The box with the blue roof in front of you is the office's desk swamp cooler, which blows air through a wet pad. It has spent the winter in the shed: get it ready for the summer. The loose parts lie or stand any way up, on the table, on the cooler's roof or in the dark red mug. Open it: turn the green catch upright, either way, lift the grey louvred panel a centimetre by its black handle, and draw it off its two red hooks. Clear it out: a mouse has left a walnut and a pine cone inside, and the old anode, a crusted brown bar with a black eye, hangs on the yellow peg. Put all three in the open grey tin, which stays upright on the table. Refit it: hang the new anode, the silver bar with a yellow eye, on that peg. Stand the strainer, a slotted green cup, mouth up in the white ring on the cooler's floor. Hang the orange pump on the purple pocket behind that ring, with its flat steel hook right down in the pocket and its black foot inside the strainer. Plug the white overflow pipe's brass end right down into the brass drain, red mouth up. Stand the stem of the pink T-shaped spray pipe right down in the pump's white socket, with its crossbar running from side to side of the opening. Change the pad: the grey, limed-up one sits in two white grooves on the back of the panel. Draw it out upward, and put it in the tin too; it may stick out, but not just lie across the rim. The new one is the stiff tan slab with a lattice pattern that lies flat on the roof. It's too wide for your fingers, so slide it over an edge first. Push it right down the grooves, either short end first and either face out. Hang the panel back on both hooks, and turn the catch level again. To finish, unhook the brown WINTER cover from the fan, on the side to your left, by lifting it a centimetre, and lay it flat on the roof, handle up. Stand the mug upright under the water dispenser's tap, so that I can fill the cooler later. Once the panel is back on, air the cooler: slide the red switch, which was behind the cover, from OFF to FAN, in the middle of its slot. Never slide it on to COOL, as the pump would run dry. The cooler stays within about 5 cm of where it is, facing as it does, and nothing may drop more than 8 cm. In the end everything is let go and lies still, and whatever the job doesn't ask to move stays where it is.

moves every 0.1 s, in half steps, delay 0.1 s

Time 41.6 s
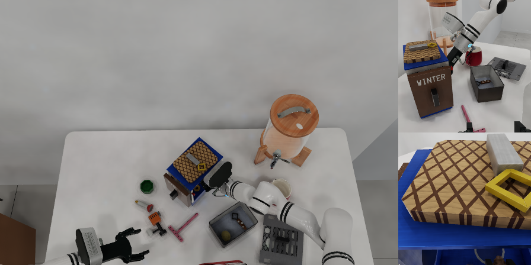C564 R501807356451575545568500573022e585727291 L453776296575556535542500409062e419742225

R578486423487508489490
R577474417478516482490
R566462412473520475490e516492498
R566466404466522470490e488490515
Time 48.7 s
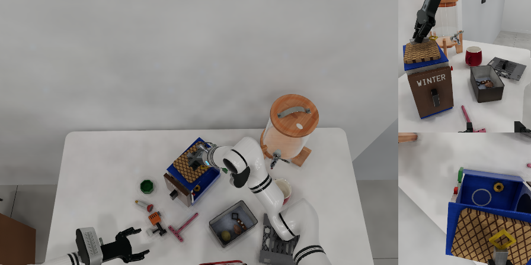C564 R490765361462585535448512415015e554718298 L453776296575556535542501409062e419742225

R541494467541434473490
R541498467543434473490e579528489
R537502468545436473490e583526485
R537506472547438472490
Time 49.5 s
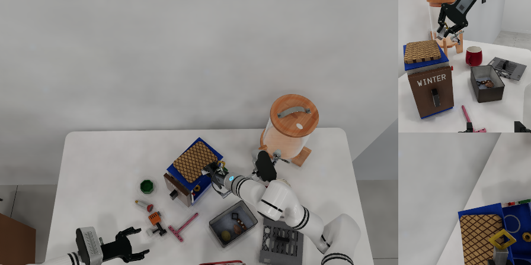C564 R503765348453572551551569449015e585729289 L453776297575556535542500409062e419742225

R523532475551444468490
R522536477553444468490e567516438 Le492494497
R516544480552446466490e559516437 Le492494497
R514550482551448468490
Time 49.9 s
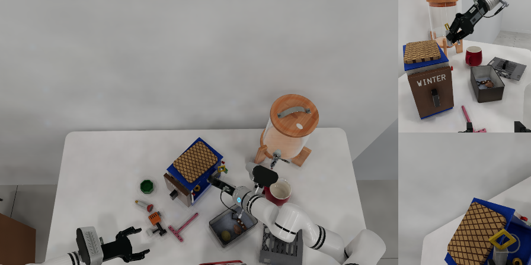C564 R506772343447563556578562505015e599732279 L453776297575556535542500409062e419742225

R505560487552448466490
R503568492554450464490
R489576495556450463490
R482582504556450463490
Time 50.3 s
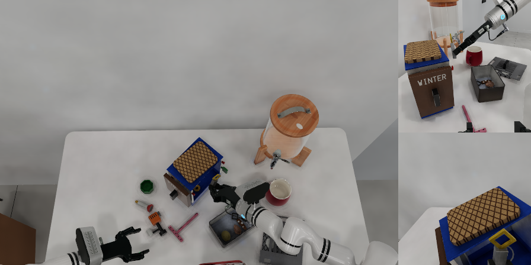C564 R506784342440554559579528555015e604733272 L453776297575556535542500409062e419742224

R478576504543460471490
R477562507534470478490
R484530504517486490490e479524488
R494510499
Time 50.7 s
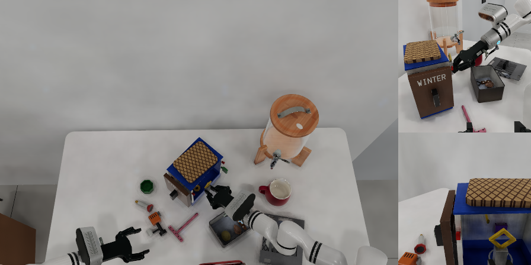C564 R502797342436550558567499575015e601736270 L453776297575556535542500409062e419742224

R498496502
R498498502
R498498502
R498498504
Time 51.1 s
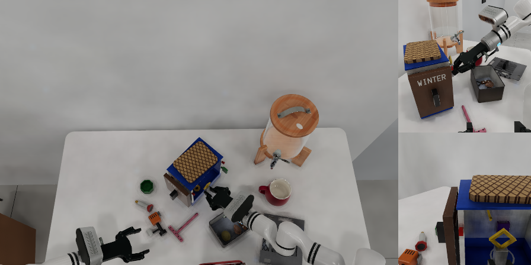C564 R502796342436550558567501574015e600737269 L453776297575556535542500409062e419742224

hold
hold
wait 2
R480510518
R460524537
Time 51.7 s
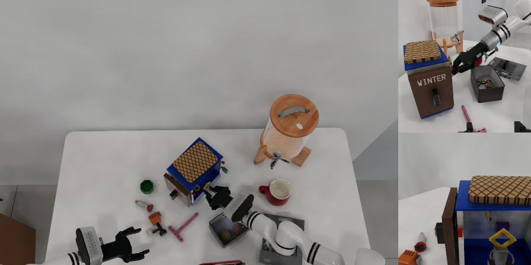C564 R501797344436550558567500574015e598738270 L453776297575556535542500409062e419742224

R457520533
R455520533500498500490
R452524540
R460518535
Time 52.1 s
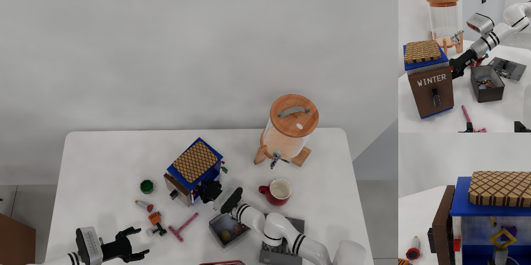C564 R492803352436551558567500574015e588740276 L453776297575556535542500409062e419742224

R461506529
R465502528
R472498519
R478498517
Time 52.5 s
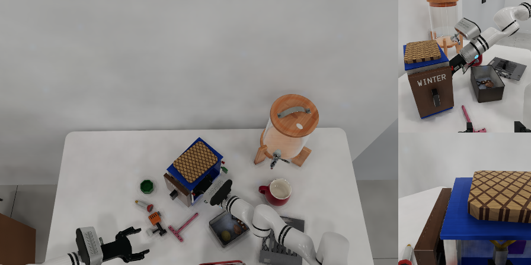C564 R486804357436550558567500575015e580740280 L453776297575556535542500409062e419742224

R482500516
R482498516
R483498512
R487498510
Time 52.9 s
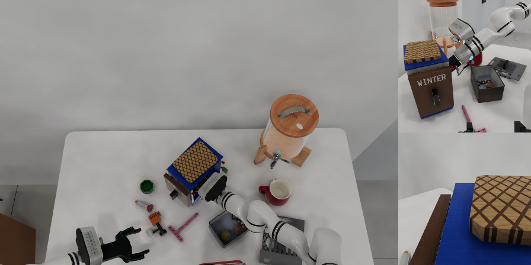C564 R483804360436550558567500575015e576739282 L453776297575556535542500409062e419742224

R493500505
R496506502
R498512502
R496514502
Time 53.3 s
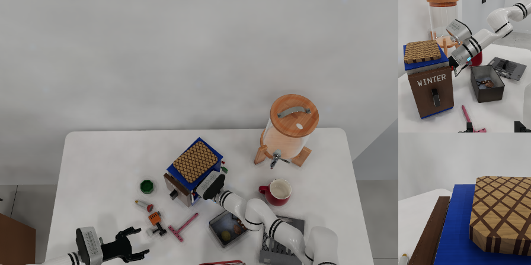C564 R482805361436550558567500574015e573739283 L453776297575556535542500409062e419742224

R496508502
hold
hold
hold
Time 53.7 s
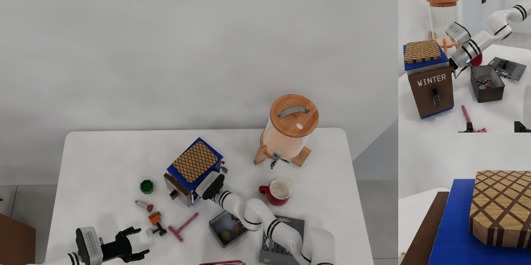C564 R481806361436550558567500574015e572739282 L453776297575556535542500409062e419742225

hold
R500500500500500500514 L491520531487480508460
R500500500500500500512 L483538564476460515460
R518486484500500500510 L481544585474450519469
R537474468 L480546589472448521488
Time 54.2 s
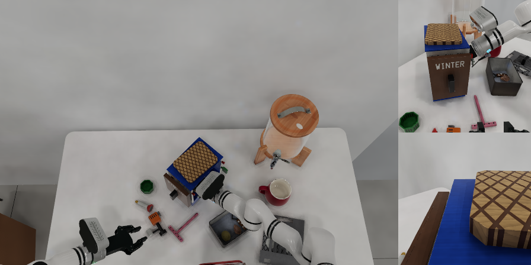C564 R481804360435550558566500575026e576739281 L450783307560568542564491424023e421744228

R567486456 L480546591470448521500
R585498452 L480544591472448521500
R597506449 L482542593472450523500
R595508447 L482542593472450523500
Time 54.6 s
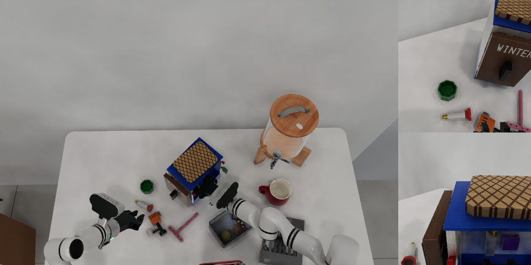C564 R495801351435549558566500575026e590739275 L444793324531585542590488459020e425745243

R578510457 L484542590470450523500
R560508465 L486542588470450521500
R532504480 L492530575476462517500
R513504490 L495520563483472514500e529452593
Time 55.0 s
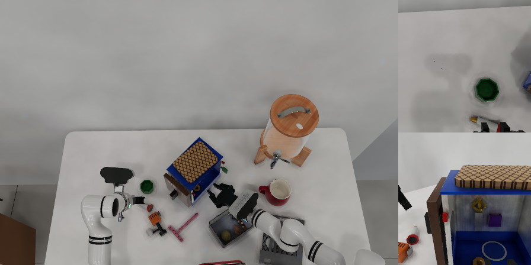C564 R507802345436550558567500574026e600738268 L440803340504596529600496496020e432741264

R502502496 L498508536493486509500e512470551
R502502496 L500496516
R504504496
R504504496
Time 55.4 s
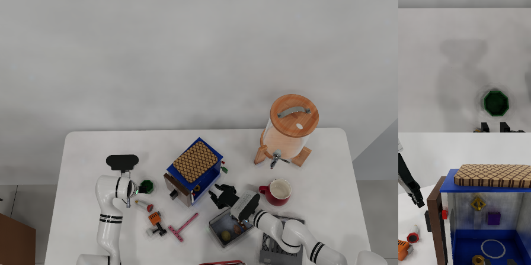C564 R507802345435550558567500574026e601738267 L440804345499597526600500502020e434737273

R502502498
hold
hold
L500530518
L502562536500498500500
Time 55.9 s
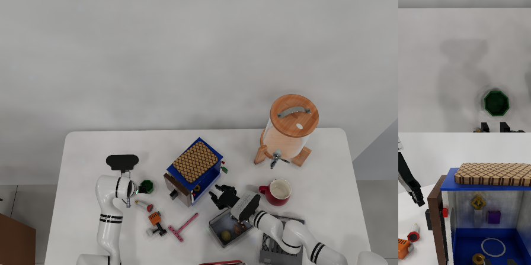C564 R507802344435550558567500575026e601738267 L440806346499597526600500503020e435736274

L505572540
L507566540
L505552530
L506542521
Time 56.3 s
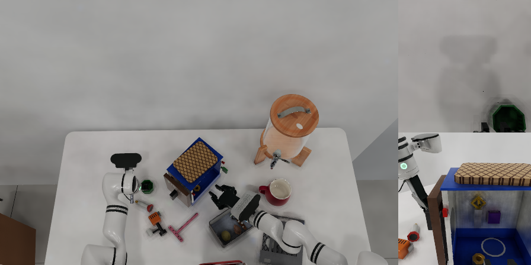C564 R508802344436550558567500575026e601738267 L439820353498597525600501504020e439734278

L507522511
L506504503
L504498504
hold
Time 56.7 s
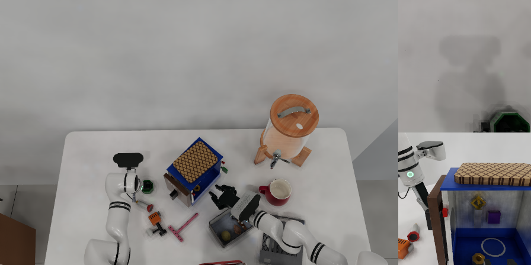C564 R508802344436550558567500575026e601738267 L440822354499597526600501503020e440732280

hold
hold
hold
R500500500500500500536 L502502500500500498480
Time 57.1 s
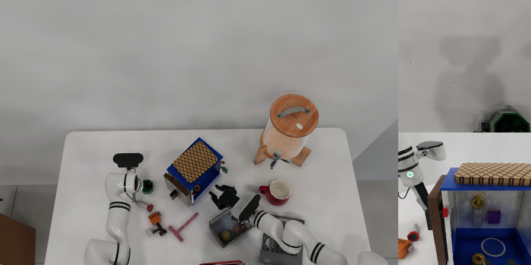C564 R508802344436550558567500575026e601738267 L440823354499597526600500503020e440732280

R500500500500500500536 L502502500500500498480
R500500500500500500524 L500500500500500500491
R500500500500500500505 L498498502
hold
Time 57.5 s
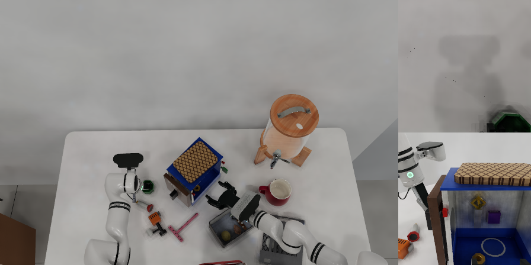C564 R508802344436550558567500575061e602737268 L440823354499597526600500503005e440733280

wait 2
R496486464498480498500 L506464485500502500496
R492472430498462496500 L514426468500504500496
R492460412499450494500 L533430432500508500496
R491458404499448494500 L549448398496510500496
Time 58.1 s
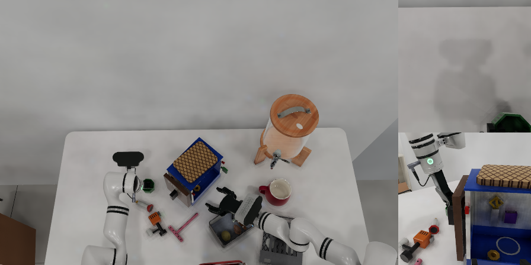C564 R506798332426553541549501587061e608726275 L444810349500596528600500500005e438737274

R491456406499446494500 L570462387494508501496
R491458406497448494500 L577466397496506502496e505532451
R494466428500458496500 L590468405e510522465
R495474442500468496500 L593470413500506500496
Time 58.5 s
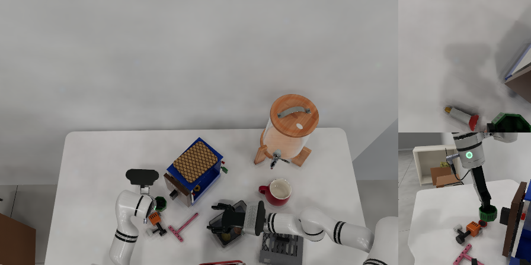C564 R504790314418555513516502599061e611711284 L460802328500597526600501495005e441744265

R499488472500484498500 L603472428500506500496
R497494492502494500500 L609474435498506500496e552502512
L594478455498506502496e539492526
L571484470498506502496
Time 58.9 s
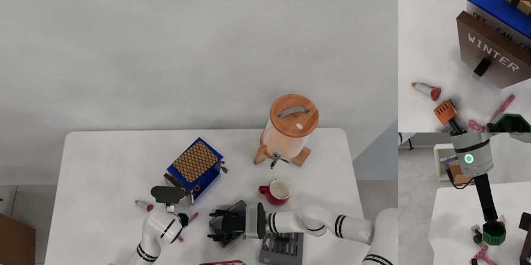C564 R504788310418556507510501600061e610706287 L480797315500597525600502492005e448746264

L535492486
L513496494e505496509
Le495496507
hold
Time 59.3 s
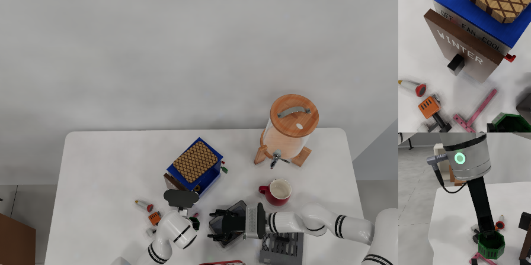C564 R504788310418556507509501600061e610707287 L484796314500597525600502491005e451745266

hold
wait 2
R470508501500504498500
R438518503502506496500
R429522498502504498500
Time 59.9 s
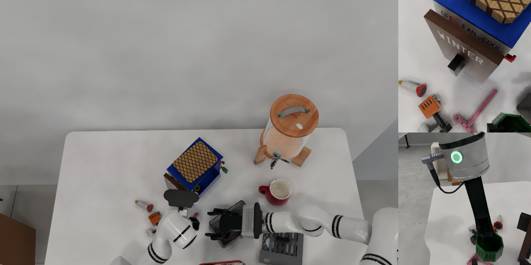C564 R498790311419558510512500599061e607709289 L484796314500597525600503491005e450745266

R440524501500504498500
R456526505
R464524504
R482518502
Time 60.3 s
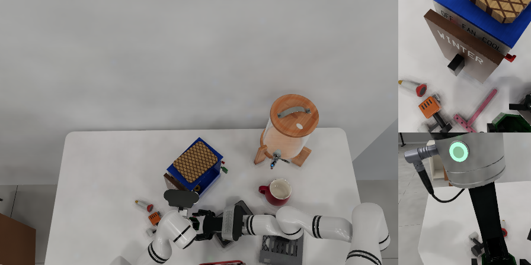C564 R488794312419558511514500599061e600714293 L484796314500597525600502491005e450745266

R496508498
R504504500
R504504500
R504504500
R504504500
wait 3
R500500500500500500460
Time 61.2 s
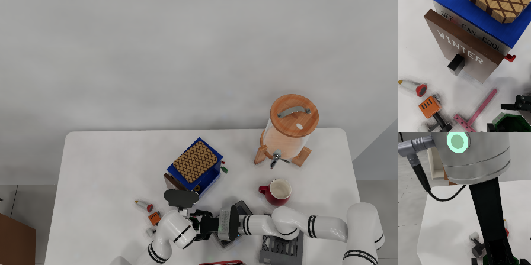C564 R487795312419558511514500599061e598715293 L484796314500597525600503491005e450745266

R500500500500500500460
R500500500500500500460
R500500500500500500460
R500500500500500500460
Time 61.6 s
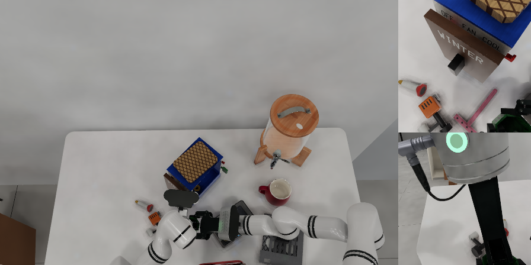C564 R487795312419558511514500599048e598715293 L484796314500597525600503491005e450745266

R500500500500500500460
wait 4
L500500500500502500514
L500500500500502500514
L500500500500500500511
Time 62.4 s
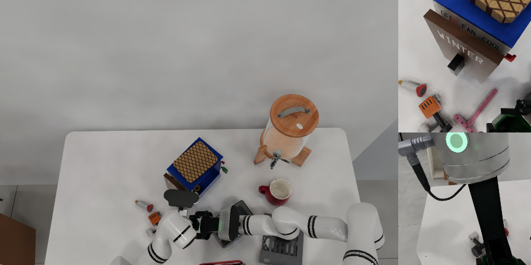C564 R487795312419558511514500599048e598715293 L484796314500597525600503490015e450745266

hold
hold
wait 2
L501472492
L500442484500502500500
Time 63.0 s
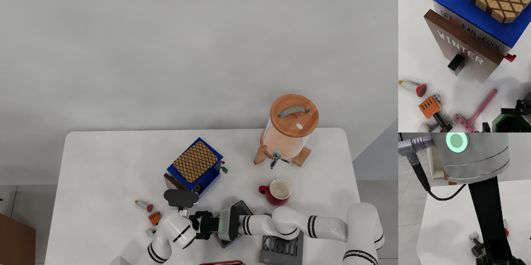C564 R487795312419558511514500599048e599716292 L484794313500597525600503491017e449745266

R524514535500520500490 L503488475510526499500
R550528571500542500490 L503550472520546498500e399516443
R567538593500556500490 L491568471516536496500e387508440
R569538595498558500490 L482558480512524499500
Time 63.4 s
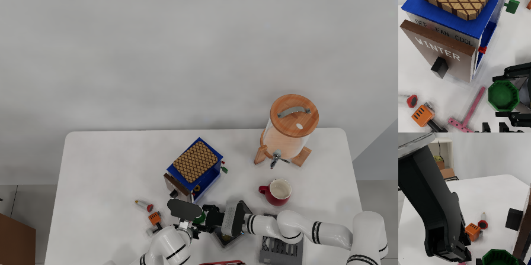C564 R496800324425558530537499593048e602722285 L486798308509594533594503467017e441746262

R572540599498558500490 L487530493506512501500
R572540599498558500490 L492510497
R557534576498546500490 Le484488516
R543524558500534500490 Le482486518
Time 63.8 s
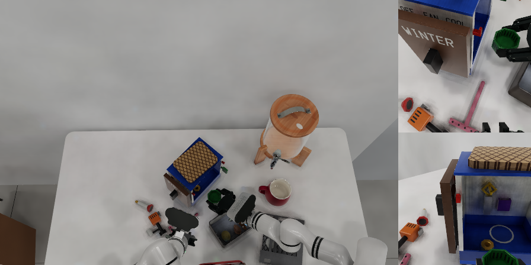C564 R510808343442559556569500573048e602734273 L485801307511593535593503463017e432745257

R520510530500518502490e483528472 L496500502
R505502509500506502490e492514485
hold
hold
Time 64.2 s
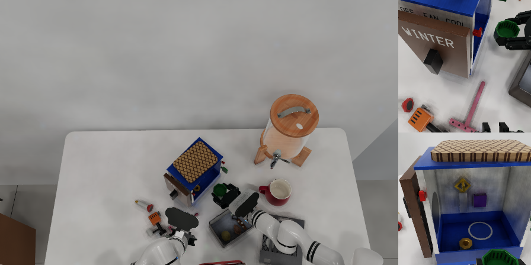C564 R513809346446559560574500567048e599738269 L484801307510593536593504462017e431744259

hold
hold
hold
hold
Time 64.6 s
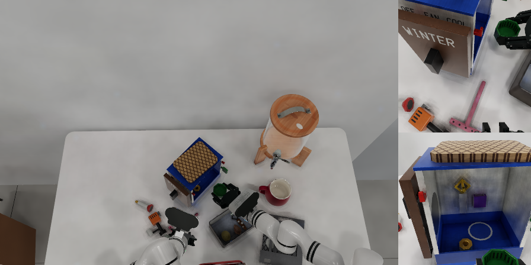C564 R512809347446559560574500567048e598738270 L484801307510593536593504463017e431744259

R476502521
R454502539
R450496540
R448496540500496500490
R447500546
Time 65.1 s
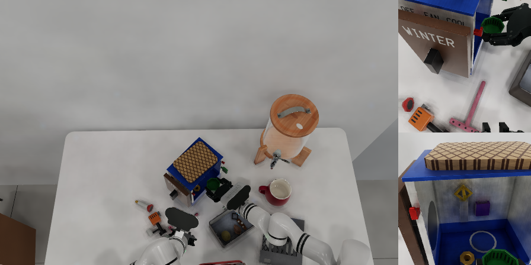C564 R505810354446559560574501567048e591738277 L484801307510593536593504463017e431744259

R446498540
R451510534
R459520533
R467520526
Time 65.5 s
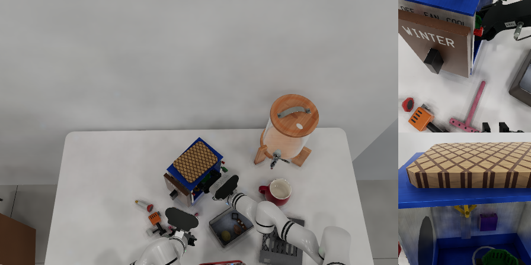C564 R496813362446559559574500567048e580737283 L484801307510593536593504463017e431744259

R470514520
R476512517
R478510515
R481508512
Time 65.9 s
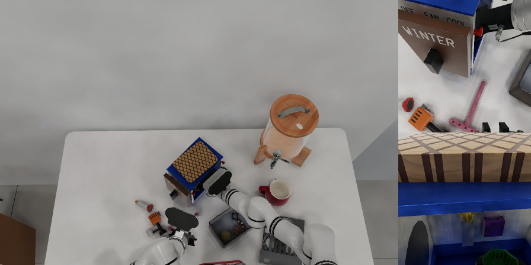C564 R492816366445559559574500567048e571738284 L484801307510593536593504463017e431744259

R485506510
R489506507
R491508505
R490510503
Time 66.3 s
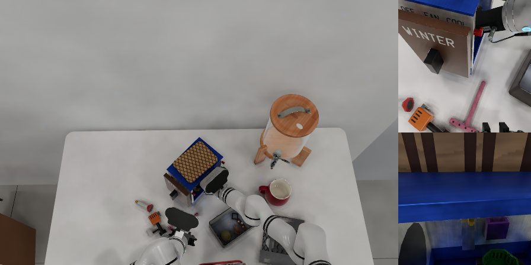C564 R490818367445559559574500568048e565738285 L484801307510593536593504463017e431744259

R492510503
R494504503
hold
hold
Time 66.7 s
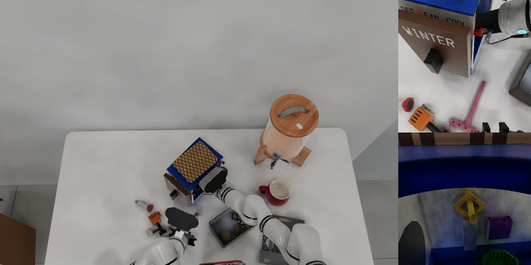C564 R489819368445559559573501568048e562738284 L484801307510593536593504463017e430744259

hold
R500500500500498498514 L468502516496518500530
R500500500500498498512 L435502530490536503530
R516484484500500500510 L399502546489542507519
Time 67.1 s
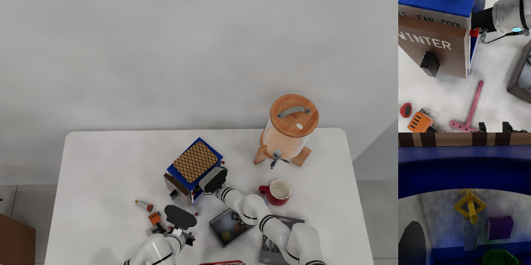C564 R489820367445559559573500568058e566738284 L479802310514594531586503450043e424739260

R531466468 L399502546487546508500
R559468449 L397500546489544507500
R572470442 L404498545489544507500
R577470437 L426496537491532505500e483460524
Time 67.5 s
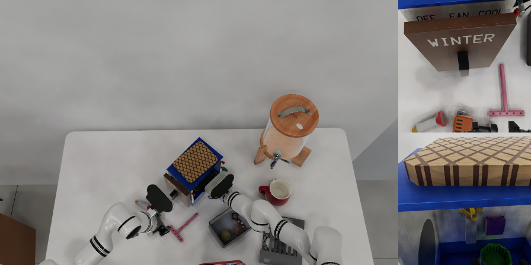C564 R497811359444558559573500568059e582738281 L459803318517597515562501422046e411727264

R577470433 L447494530494522503500e496476519
R564478444 L475500509496512500500
R549486454 L490498503
R525496473
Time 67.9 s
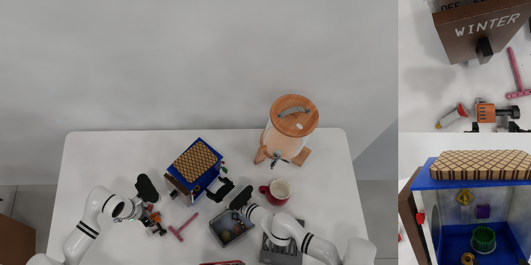C564 R509805349445558559573500568059e597736275 L452802321518598511555500416046e409722267

R509504487
R501504494
R499504494
R499504492
R499504492
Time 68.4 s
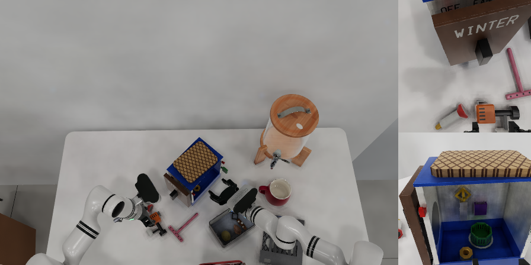C564 R511805348445559559573500568059e600735273 L452802322518598511554500416046e409722267

R500502496
hold
hold
hold
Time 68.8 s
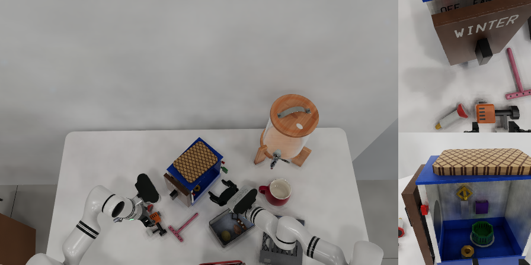C564 R511806348445559559573501568059e600735273 L452802322518598511554500416046e410723268

hold
L515536508
L530572517
L538576514
L534560514
L521544510
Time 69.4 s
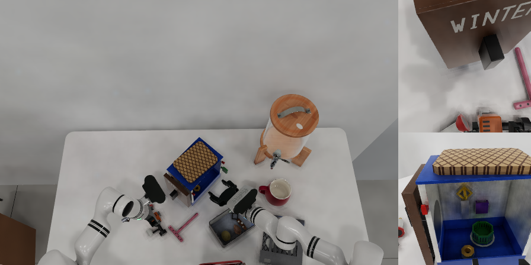C564 R511806347445559559573501568059e600735273 L456816325517598511555500416046e416727269

L515532506
L511528505
L510526503
L508516501
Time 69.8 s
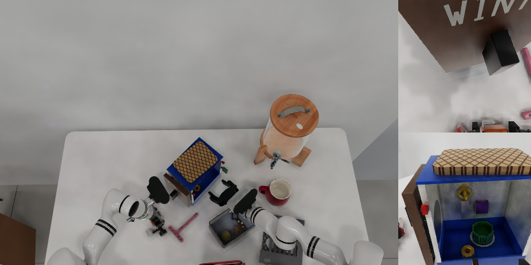C564 R511806348445559559573501568059e600735273 L458822326517598511555500416046e419730270

L504506502
hold
hold
hold
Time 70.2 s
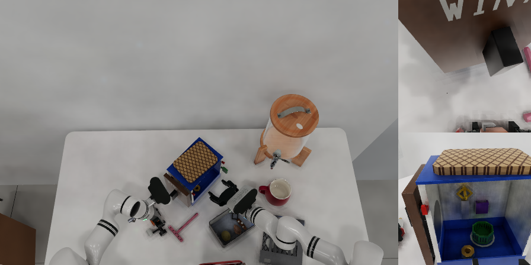C564 R511806348445559559573501568059e600735273 L459822326517598511555500416046e420730270

hold
hold
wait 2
L500500500500498500460
L500500500500498500460
